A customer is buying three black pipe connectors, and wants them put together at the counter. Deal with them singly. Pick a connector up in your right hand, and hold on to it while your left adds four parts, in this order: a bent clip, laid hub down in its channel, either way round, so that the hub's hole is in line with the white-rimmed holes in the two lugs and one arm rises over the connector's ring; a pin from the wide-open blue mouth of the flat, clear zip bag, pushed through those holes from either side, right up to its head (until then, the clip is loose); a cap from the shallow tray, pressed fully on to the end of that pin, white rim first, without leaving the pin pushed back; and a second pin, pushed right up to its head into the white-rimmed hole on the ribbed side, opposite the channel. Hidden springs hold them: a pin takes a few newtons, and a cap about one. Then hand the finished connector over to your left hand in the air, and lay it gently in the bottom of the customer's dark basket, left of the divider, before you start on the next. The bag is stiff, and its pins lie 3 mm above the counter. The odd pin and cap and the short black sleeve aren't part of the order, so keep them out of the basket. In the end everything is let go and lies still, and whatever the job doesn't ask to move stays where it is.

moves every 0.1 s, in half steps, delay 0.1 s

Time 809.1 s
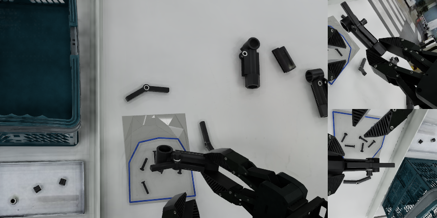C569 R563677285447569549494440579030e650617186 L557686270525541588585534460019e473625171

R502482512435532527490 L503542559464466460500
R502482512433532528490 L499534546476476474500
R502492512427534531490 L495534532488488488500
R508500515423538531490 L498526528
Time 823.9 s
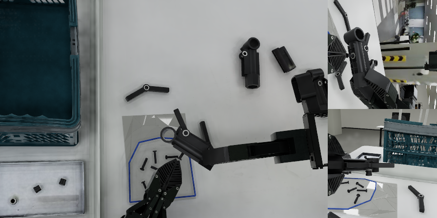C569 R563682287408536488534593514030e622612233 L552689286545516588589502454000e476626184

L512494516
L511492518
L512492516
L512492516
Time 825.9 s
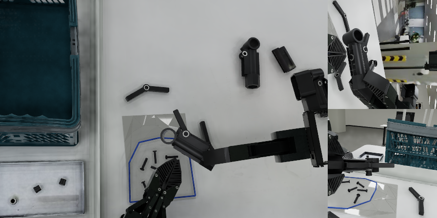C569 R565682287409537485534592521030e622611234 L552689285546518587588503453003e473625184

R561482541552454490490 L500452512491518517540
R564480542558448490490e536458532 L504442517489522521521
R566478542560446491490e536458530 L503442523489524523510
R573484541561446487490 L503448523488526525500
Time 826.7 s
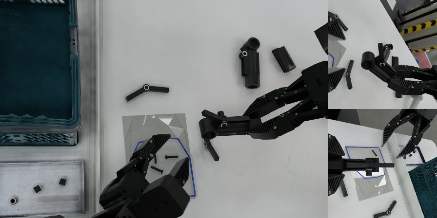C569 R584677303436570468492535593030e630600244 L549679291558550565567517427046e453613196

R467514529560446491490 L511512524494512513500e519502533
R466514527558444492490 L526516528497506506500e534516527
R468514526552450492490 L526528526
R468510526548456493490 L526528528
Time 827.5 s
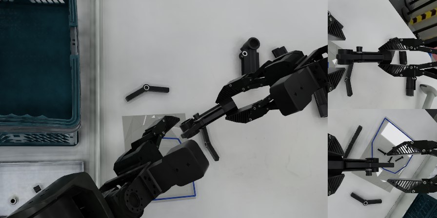C569 R574682312457589489441481578030e630598245 L555684299557557559560519422046e460614205

R502498502 L503502496
L503502496
L503502496
hold
L502502498
hold
L503502496
L503502496
L503502496
L503502496
L503502496
L500504498
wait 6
L504502503
L507506505
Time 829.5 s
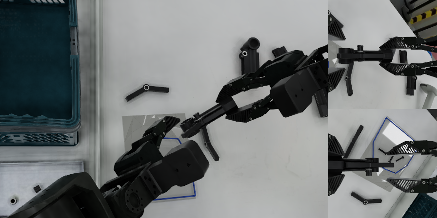C569 R574682312457590489440480577030e630598245 L555684299558557558560519422046e461615206

L518516515502502498500
L525526522
L523532522500500498500
L521528521501500496500
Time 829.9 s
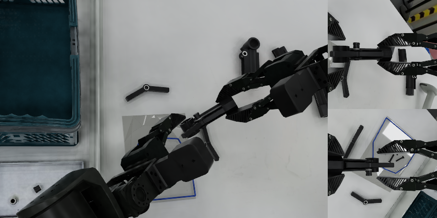C569 R574682312457590489440480577030e630598245 L559688302559556558559519422046e465616207

L510518514
L501508506
L499500504500500500460
L500498502500500500460
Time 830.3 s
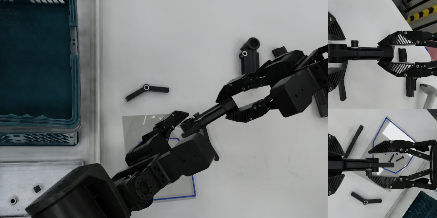C569 R574682312457590489440480577030e630598245 L561691304560555558559519422042e469617209

L500498502500500500463
L500498500500500500471
R500500502500500500523 L500498500500500500471
R500498502500500500523 L500498500500500500471
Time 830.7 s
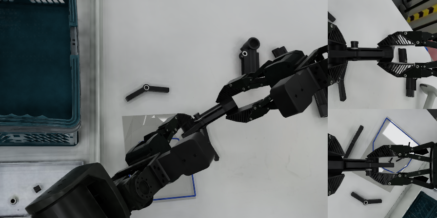C569 R574682312457590489440480577030e630598245 L561691304560555558559519422030e469617209

R500498502500500500521
R500500500498500500510
hold
hold
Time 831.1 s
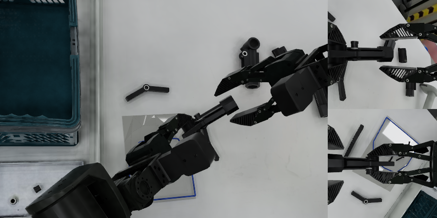C569 R574681313457590490440480577052e630598245 L561691304560555558559519422030e469617209

hold
hold
hold
hold
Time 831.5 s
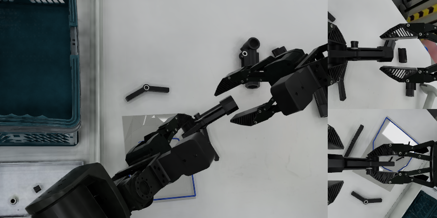C569 R574682313457590489440480578052e630598245 L561691304560555558559519422030e469617209

R504492501 L498500500
R508484501 L496500499
R519464505 L483498491
R527450506502504500500 L472496484
R542464506501520504500 L458474496496494501490
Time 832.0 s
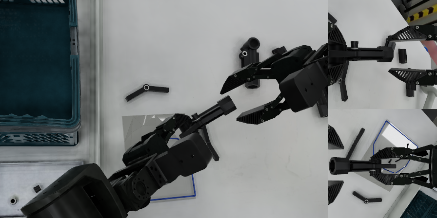C569 R577677313457590489440481578052e633598244 L559690303560555558559519422030e467616208

R550484501499532508500 L454450511492488501490
R572502493498550512500 L436410533490482500490
R582506492498562514500 L421390541488478502490
R593512486496566516500 L411374551490476502490
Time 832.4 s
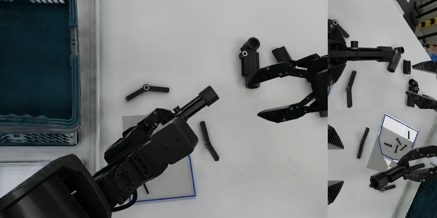C569 R588673314450586502467478592052e647601233 L547681304553562558567513427030e459612207

R587510487496566516500 L414374550490474502490
R593512488496568514500 L403378552487472504490e488476525
R591510487496566516500 L401378554485472504490e501478536
R593510486496566516500 L381402565483466504490
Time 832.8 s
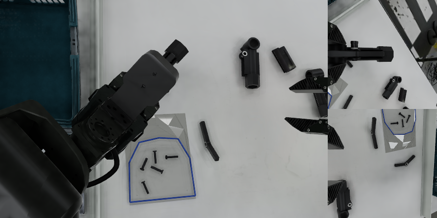C569 R606675314447581526517480596052e659604214 L528659312540571559579507439030e453606212

R595510488496568514500 L364428573481462503490
R593510490496568514500 L354472571477458505490
R591508489498568516500 L358494570475458504490
R591508489498568516500 L376522556477464503490
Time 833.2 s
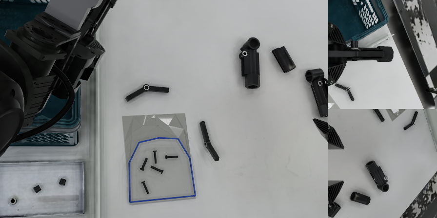C569 R625676313457576549563486577052e661607199 L501649324521581555592502461030e456600222

R593508490498568516500 L391534550482468501490e501448547
R586506495498564516500 L433578528488482500490e499472522
R581506496498560514500 L459610514493490503490
R551518508499540510500 L491642493494498501490
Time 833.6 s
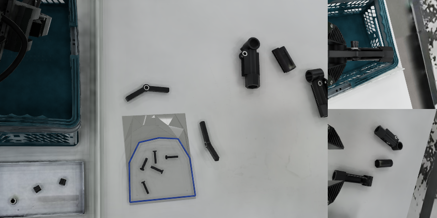C569 R643679312476574563592496540052e654615190 L483658334511586550598500478030e458593230

R524532518499520506500 L501650490
R509542524500508502500 L502648488
R498544524 L502646488
R498530514 L500620488
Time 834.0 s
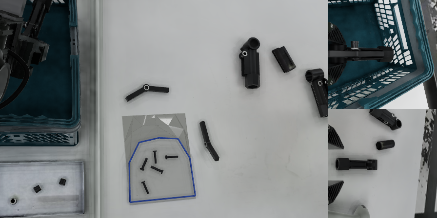C569 R648685315482573566596500526052e648618192 L482686334511586549598500478030e463599229

R499514506 L498594486
R504504503 L497558493
L501538496
L500516502
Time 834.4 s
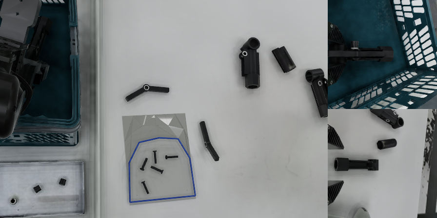C569 R647688316482573566596500526052e647619194 L482702333511587548598500478030e471602231

L500510498
L500504500
hold
hold
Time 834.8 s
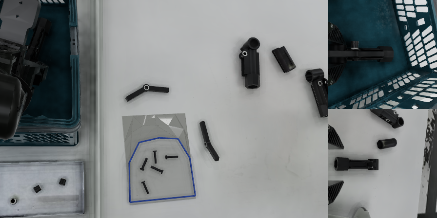C569 R647688316482573566597500526052e647619194 L482704333511587548598500479030e472602232

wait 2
R497504504 L502502500500500500514
R497510506 L500500500500500500512
R492526513 L500492498500500500511
R491540519 L500484498500500502505
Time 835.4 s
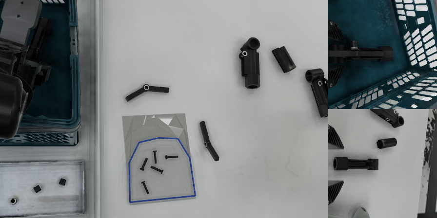C569 R647689317483573566597499526052e646619195 L482703333511587548598500478038e472601232

R489548523500502500500 L496444497
R491546523 L499408496
R489542521 L497372506
R493538521 L503360505
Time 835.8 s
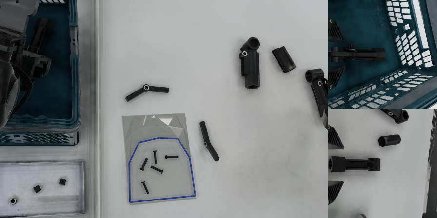C569 R645698322483573566597499525052e643620201 L482690332510588547598500479041e465600229

R494528515 L501352508
R497520510 L499350510
R499510506 L519370505502506500500
R497508504 L540392500504512501500
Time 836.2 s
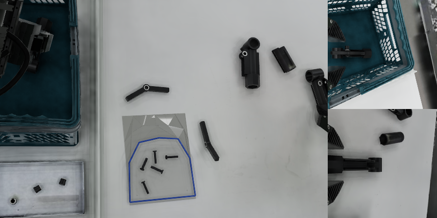C569 R645703325483573566597499525052e641620205 L483663332510588546597500478041e459594230

R498502502 L587438489504522503500
L618474483503530505500
R500500500500500500460 L642504473503538507485
R500500500500500500460 L640516468503542509485
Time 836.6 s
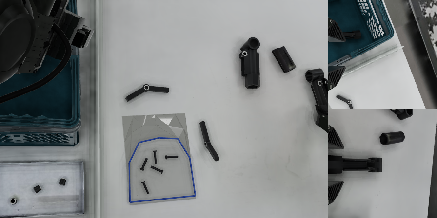C569 R644704325483573566597499525048e640620206 L501652330516587547592503462040e461592233

R500500500500500500460 L623554462503546509488e506490511
R500500500500500500471 L601586459504550511495e497492504
R500500500500500500471 L556622452502546514500
R500500500500500500471 L546630448500544512500
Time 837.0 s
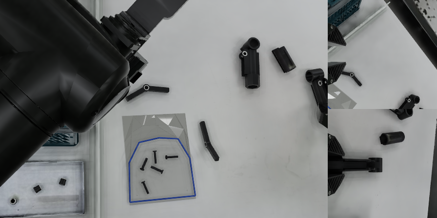C569 R644704325483573566597499525030e640620206 L525663324526586543575510435027e464592235

L524614461500532510500
L516596472499522506500
L512574490500510502500
L507566497
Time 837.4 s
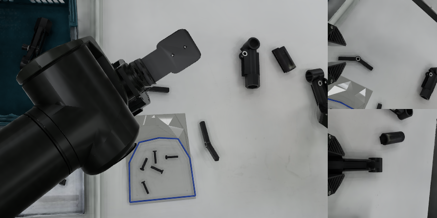C569 R645704325483573566597499525030e640620206 L531682319531587539559515421027e466595234

L504544499
L501528496
L500514498
L498508498
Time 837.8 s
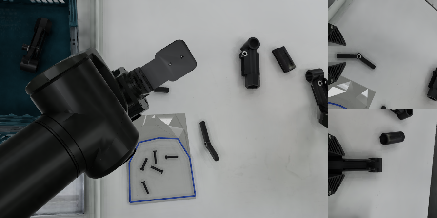C569 R645704325483573566597499525030e640620206 L532690319530587538559515420027e469597234

L501504496
L501504496
L501504496
L499504496
L499504496
L498504498
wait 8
R500492498 L502506500
R501486496 L502510502
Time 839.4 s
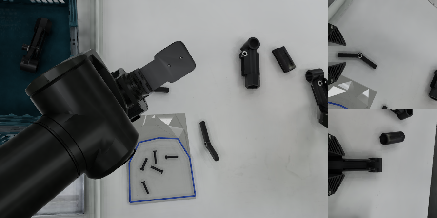C569 R644704325483573566597499525030e641620206 L532691319530587538559514420027e470598234

R501462492 L505526505498502500500
R504444486 L507536507
R484442485507488497490 L505540507
R464454484509476493490 L505540505
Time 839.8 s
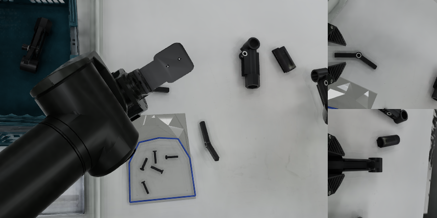C569 R644697323483573566596499526030e643620201 L533696320531587538558514420027e474599235

R421474476516454486490 L505538505
R389480473523436481490 L505536505
R368490460523426481490 L503526505
R368490460523424479490 L502518502
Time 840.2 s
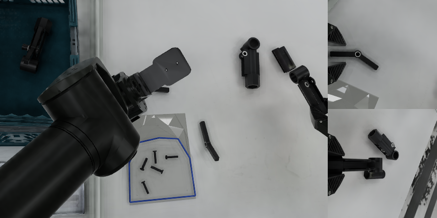C569 R627690319466566567580484557030e648618195 L534703322531587537558514420027e479601235

R368490462524424477490 L502508502
R368492464523426479490 L502506500
R369484468525426480490
R371484469525426480490
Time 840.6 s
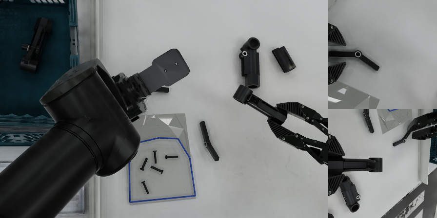C569 R600687312443562553536461585030e652615198 L534705322531588537558514420027e481601235

R371484471525424480490 L500500498500502500474
R372482475525426480490 L500500498500502500474
R384482479523434481490 L498500500500500502482
R392482482523440483490 L498500502500500502492
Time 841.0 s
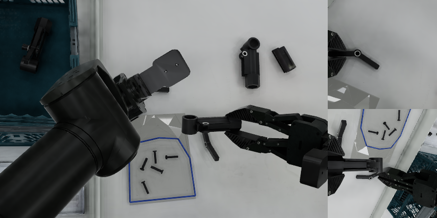C569 R574684305430565530483444581030e649613211 L535705322531587537558514419010e481601235

R433488490514460490490 L498500500500500500492
R464490497507480495490 L498500500500500500492
R492498501503494496490
R494498499
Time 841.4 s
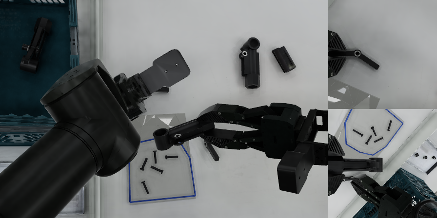C569 R562683303429568518460439569030e644612221 L535705322531588537557514419010e481601235

hold
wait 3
R505500493499496504490 L498492500
R510502485497490504490 L498486500
R526508476495484505490 L498464500
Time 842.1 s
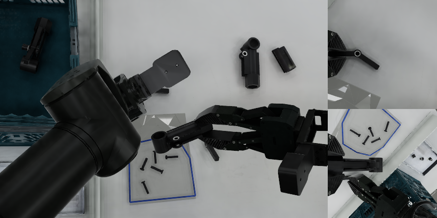C569 R562682301427566516459439568030e644611222 L534704321531588536557513419010e480601235

R533508469495480507490 L498446500
R529510482495488505490 L508424487491496493492
R516506498 L519412470482494485492
L533386454471492477492
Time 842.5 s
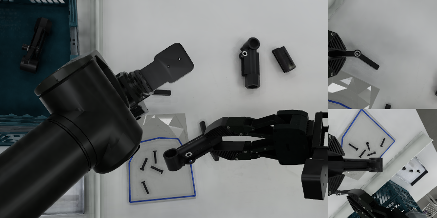C569 R566684296423564506454439565030e643609226 L535695317532589531559507420010e474598236

L535372439462488472492
L542368434458486469492
L541378427454486467492
L550434410443482461492
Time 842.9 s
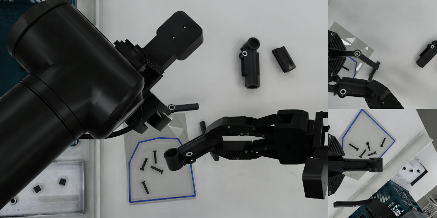C569 R567684297423564506454439565030e643609227 L542672300548587507564470429010e469593237

L554486399434480458492
L547538392435480462492
L541554405445482465492
L522548445465488479492
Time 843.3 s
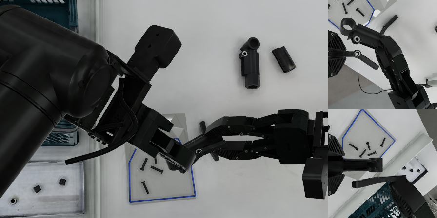C569 R567684297423564506455439565030e643609227 L553669280572567480556428459010e471596236

L507538481483494491492
L503518507494498497492
L499514510
L499504510
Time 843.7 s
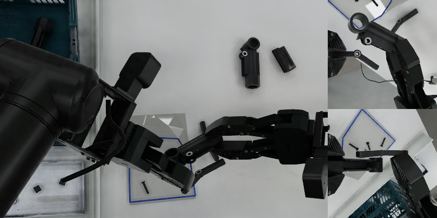C569 R567684297423564506455439565030e643609227 L555676275577558474551419471010e475599235

L499500506e495492505
L501498506
L495504507
L497502506
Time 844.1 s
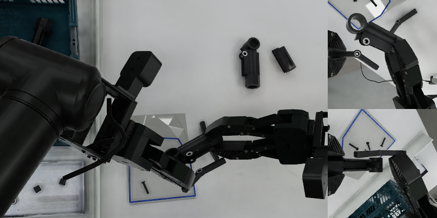C569 R567684297423564506455439565030e643609227 L555676275577558474551419472010e475598236

L499498504
L499498504
L499498504
L501498506
L501498506
L501498504
L501498504
L501498504
L501498504
L501498504
L501498504
L501498504
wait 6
L497498504503500505492
L497496508507502509492
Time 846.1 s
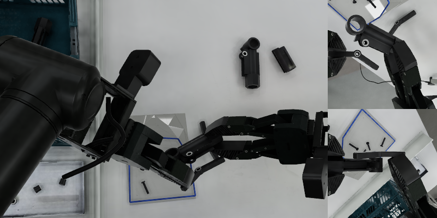C569 R567684297423564506455439565030e643609227 L555676276577559475552420471010e475598236

L492490513512504516492
L489486521515506524492
L493484519511504518492
L500490514507502509492e494482511
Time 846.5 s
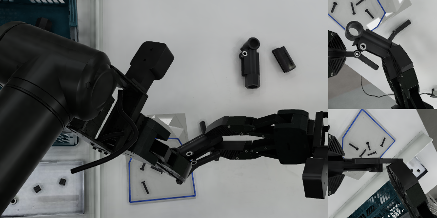C569 R567684297423564506455439565030e643609227 L553675279567571478561430463009e475596237

L495506505e493482509
L486518510
L489516506497496506492
L495510505495492509492
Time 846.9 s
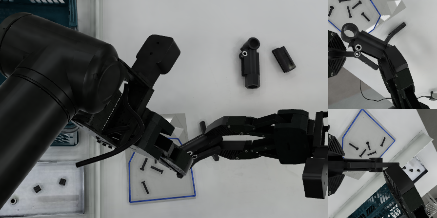C569 R567684297423563506455439565030e643609227 L552676281565573480564433462009e476594239

L500502502490488511492
L502500500488486514492
L502500500492488511492e509488509
L502500500495492505492e499486508
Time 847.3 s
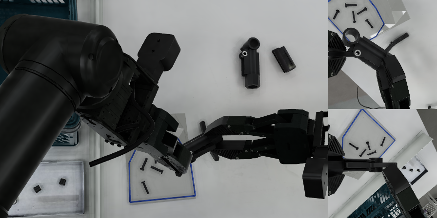C569 R567684297423563506455439565030e643609227 L553676282561577480572436471009e479594240

L486510500499498506492
L494504499
L494504499
L494504499
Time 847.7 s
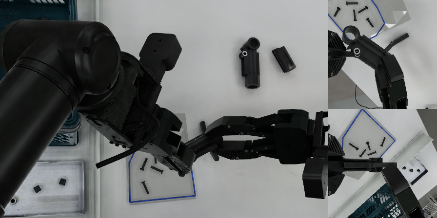C569 R567684297423563506455439565030e643609227 L553676282560578480573437473009e479592241

L496504499
L496504499
L496504499
L496504499
L496504499
L496504499
L496504499
L496502499
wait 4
L500500502500500500514
L500500502500500500513
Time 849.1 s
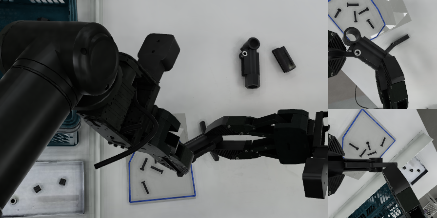C569 R567684297423563506455439565030e643609227 L552676282559578481574438473010e478592241

L496494501498500500510
L494484501
L483468506e480472511
L472458510e470464510
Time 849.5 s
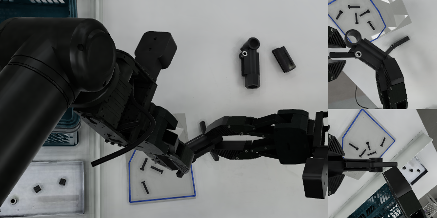C569 R567684297423563506455439565030e643609227 L551674282560578480573437475020e477591241

R502498498498500498490 L472474514499494508500
R507498497494500497490 L487488504495484509500
R522492489483502489490 L498498500484460514500
R537490485472506482490 L496508499475440520500
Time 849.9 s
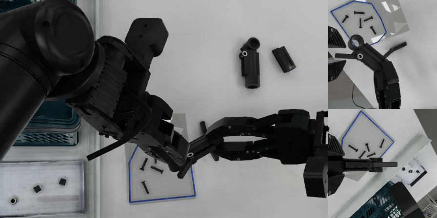C569 R568684296425566503453443568030e644608227 L547669285557580484579441483020e472589240

R543482480465506479490 L497516495465422529500
R546482475461506478490 L498522490463418533500e449550434
R528486488478504487490 L502514474473446520500e468532455
R519488495485502490490 L514524476473442520500e493536463
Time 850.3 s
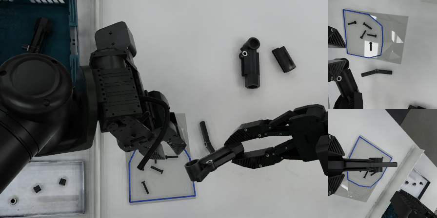C569 R577681291435575489450469581030e648607226 L545672287547588494584458533020e465598231

R524490487479504489490 L516540488467424529500
R517490494487502492490 L531550482465420529500
R506496501 L537554483468422527500
L533550485475436520500
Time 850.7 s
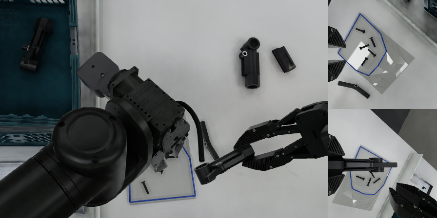C569 R581680289439577482450481584030e649605226 L546681286530595495561485578020e469605226

L528542486482454515500
L515544492488476510500e538500514
L515544494495492503500e520494513
L502532502
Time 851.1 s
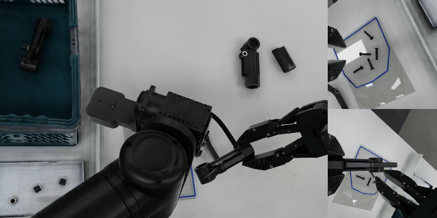C569 R581680290440578482450481584030e649605227 L551690283523597490536501593020e481610227

L504520499
L506508499
L506504499
L508500499
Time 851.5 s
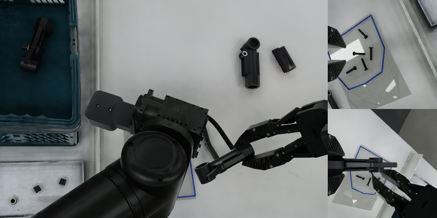C569 R581680290440578482450481584030e649605227 L551694283522597491535501594020e482609228

L508500499
L506500499
L506500501
L506500501
L506500499
L508498499
L506498501
L506500501
L506500501
L506498499
L508498499
L506498499
L504500501
